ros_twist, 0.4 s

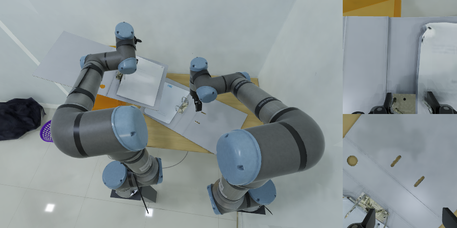R 435 -36 151, 0 -1 -100, -97 -24 0, 88. L 577 378 306, 29 35 -89, -1 -93 -37, 51. Camera -136 -15 1004, 50 12 -86, 10 -99 -7

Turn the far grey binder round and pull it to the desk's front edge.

right_twist: {linear: {x: 0.108, y: 0.069, z: -0.045}, angular: {x: 0.00, y: 0.01, z: 0.90}}
right_gripper: {position: 0.087}
left_twist: {linear: {x: 0.000, y: 0.000, z: 0.000}, angular: {x: 0.00, y: 0.00, z: 0.00}}
left_gripper: {position: 0.011}
